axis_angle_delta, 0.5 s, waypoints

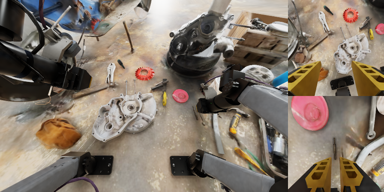R 244 -314 71, 19 -1 -98, 0 -100 1, 14. L 259 207 293, 45 -12 -89, -26 -97 0, 67. Camera 53 -19 531, 51 1 -86, 0 -100 -1

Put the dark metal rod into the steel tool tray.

right position: 0.2 0.2 0.0; rotation: 0.48 -0.76 0.43 1.5; gripper: 1.4
left position: 0.0 0.0 0.0; gripper: 6.8
